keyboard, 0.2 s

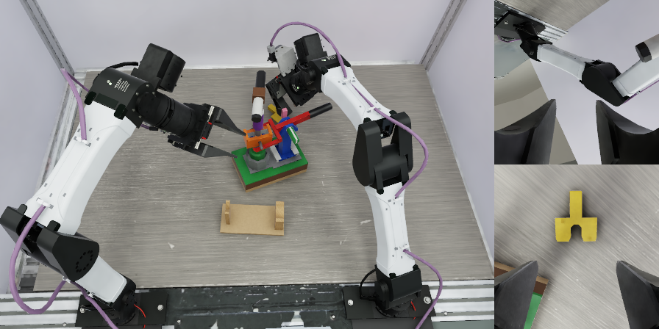R 112 867 715, -38 81 44, 74 -2 67, 79. L -33 623 415, 68 73 8, 37 -44 82, 39. Camera 959, -1 86 51, 100 1 0

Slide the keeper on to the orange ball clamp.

R> a2 f7 w2 L> d1 r2 i1
